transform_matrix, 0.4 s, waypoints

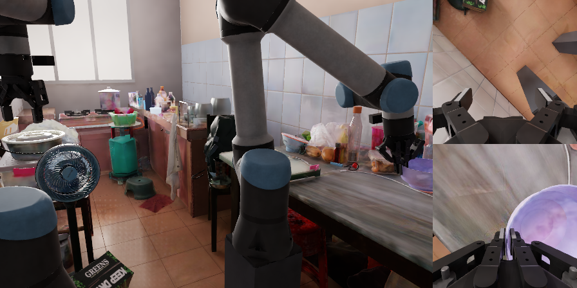R -58 -692 152, -10 -18 -98, -49 -85 21, 6. L 331 254 308, 1 0 -100, -67 -74 -1, 85. Camera -535 154 430, 86 -44 -25, -45 -89 0
right matrix: 0.865 -0.491 -0.102 -0.058 -0.501 -0.846 -0.179 -0.692 0.001 0.206 -0.979 0.152; gripper: 0.006
left matrix: 0.743 -0.669 0.009 0.331 -0.669 -0.743 0.004 0.254 0.004 -0.009 -1.000 0.308; gripper: 0.085

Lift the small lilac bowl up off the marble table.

right matrix: 0.990 -0.136 -0.034 0.053 -0.140 -0.972 -0.189 -0.717 -0.007 0.192 -0.981 0.155; gripper: 0.000
